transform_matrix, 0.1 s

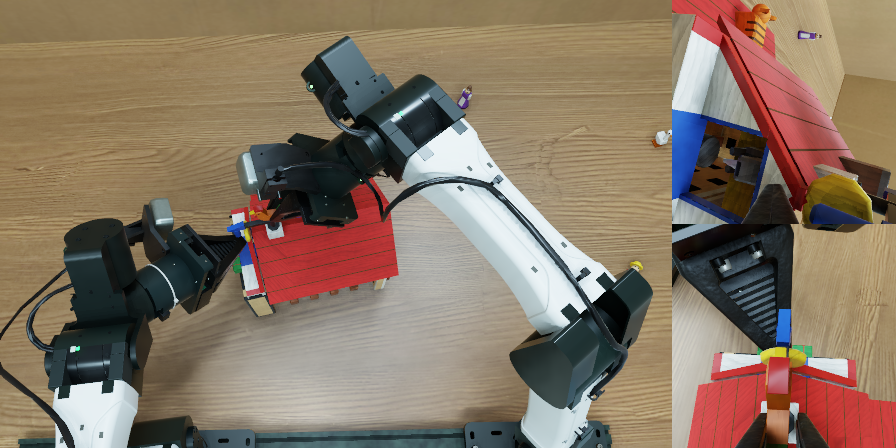R 280 97 272, -18 68 -71, 97 25 0, 12. L 259 155 216, 59 -66 -47, 32 -35 88, 0. Camera 34 36 906, 34 -1 -94, -3 -100 0
right matrix: -0.176 0.968 -0.178 0.280 0.691 0.250 0.678 0.097 0.701 -0.003 -0.713 0.272; gripper: 0.012
left matrix: 0.745 0.316 0.587 0.259 0.667 -0.350 -0.658 0.155 -0.002 0.882 -0.472 0.216; gripper: 0.000

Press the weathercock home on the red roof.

right matrix: -0.177 0.968 -0.178 0.280 0.691 0.251 0.678 0.097 0.701 -0.003 -0.713 0.272; gripper: 0.011
left matrix: 0.743 0.256 0.618 0.253 0.667 -0.357 -0.654 0.159 0.053 0.898 -0.436 0.241
